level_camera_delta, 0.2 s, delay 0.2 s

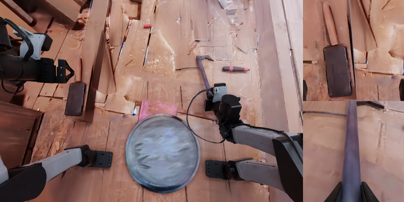R 267 669 272, -6 52 85, 99 -7 11, 20. L -328 402 249, 4 89 46, 100 0 -9, 98. Camera 714, -3 94 33, 100 3 0

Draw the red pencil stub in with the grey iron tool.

R450497544504489499493 L500500500500500500500
